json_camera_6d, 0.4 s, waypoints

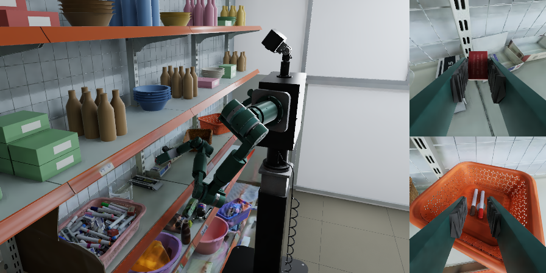R 161 -164 2331, -72 41 56, 48 -29 83, 28. L -231 125 1589, -65 34 68, 62 -27 74, 25. Camera 779, 0 -94 -34
{"right": {"position": [0.161, -0.164, 2.331], "rotation": [-0.503, -0.864, -0.014, 0.482, -0.294, 0.825], "gripper": 0.028}, "left": {"position": [-0.231, 0.125, 1.589], "rotation": [-0.430, -0.902, 0.038, 0.623, -0.266, 0.735], "gripper": 0.025}}

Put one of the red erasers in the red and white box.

{"right": {"position": [0.161, -0.164, 2.331], "rotation": [-0.504, -0.863, -0.014, 0.481, -0.295, 0.825], "gripper": 0.028}, "left": {"position": [-0.180, 0.080, 1.731], "rotation": [-0.391, -0.917, 0.078, 0.705, -0.244, 0.666], "gripper": 0.000}}
